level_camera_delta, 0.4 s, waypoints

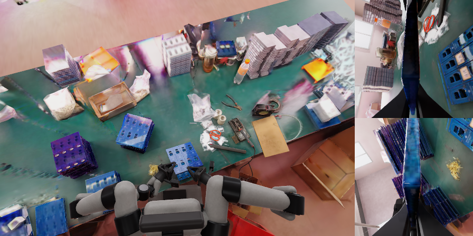R 65 1152 177, -77 35 54, 8 89 -46, 6. L -19 1175 207, 65 30 70, 8 89 -46, 6. Camera 1354, 0 92 38, 100 0 0

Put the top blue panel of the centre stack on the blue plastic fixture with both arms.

R513545490500497494494 L514551485499496493494
